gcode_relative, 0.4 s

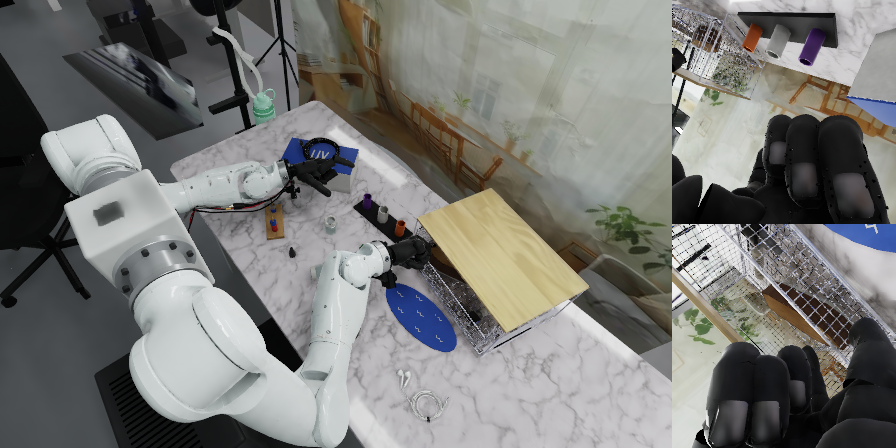R 530 -170 122, 44 -10 -89, -87 20 -45, 43, tips -8 -117 196, 14 -161 196, 11 -119 114, 15 -111 103, 21 -115 96. L 505 156 162, 31 -83 -45, 95 25 20, 91, tips -78 96 198, -67 213 195, -11 118 119, -7 114 105, 2 117 92. Camera 42 -428 964, 37 47 -80, 79 -61 0

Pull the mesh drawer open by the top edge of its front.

T1 G91 G1 X11.9 Y-2.0 Z-15.5 A0.0 B0.0 C0.0 S42.2
